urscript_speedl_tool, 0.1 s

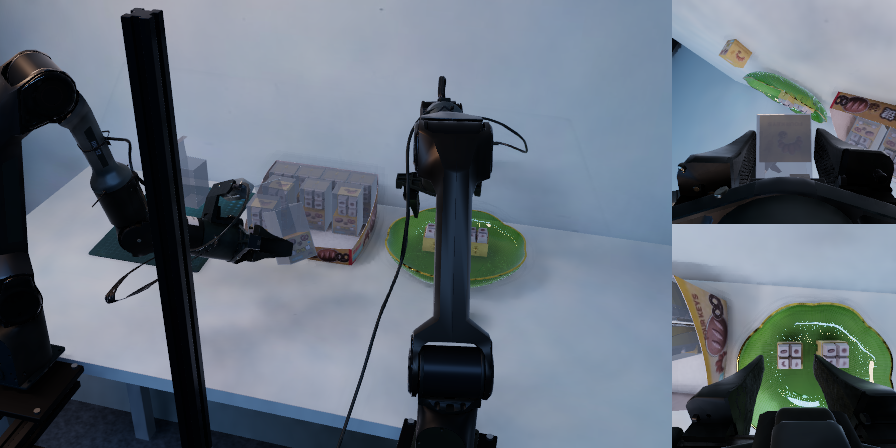R 179 726 1240, 6 95 31, 98 1 -20, 61. L -92 682 1052, 87 37 32, -48 49 73, 47. Camera 803, 0 52 86, 100 0 0

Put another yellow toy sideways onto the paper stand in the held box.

speedl(in_tool([0.007, 0.009, 0.108, -0.05, 0.00, -0.01]), a=5) # right
rq_move(98) # right
speedl(in_tool([0.000, 0.000, 0.000, 0.00, 0.00, 0.00]), a=5) # left
rq_move(162) # left
